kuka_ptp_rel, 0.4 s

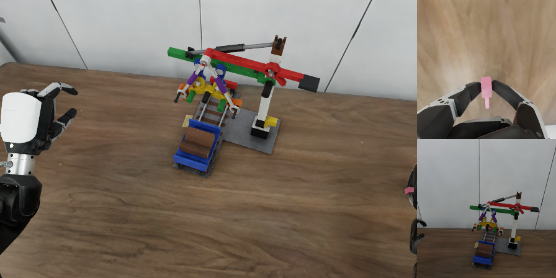R joints -13 -34 -8 -3 -80 4 48, 464 -474 49, 3 -27 -96, 100 -8 5, 11, tips -7 140 175, -4 171 170, -12 129 110, -34 125 105, -51 127 109. L joints -17 47 -29 -8 29 25 26, 530 296 175, 67 -45 -58, 61 -10 78, 29, tips 53 131 170, 49 181 163, 41 132 105, 62 128 97, 78 128 96. Camera 170 -50 759, 46 6 -88, 12 -99 -1

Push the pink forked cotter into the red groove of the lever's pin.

R: PTP_REL {A1 1.46, A2 -0.34, A3 0.69, A4 -4.87, A5 2.31, A6 -2.20, A7 1.41}
R: GRIP(0.0)
L: GRIP(34.6)
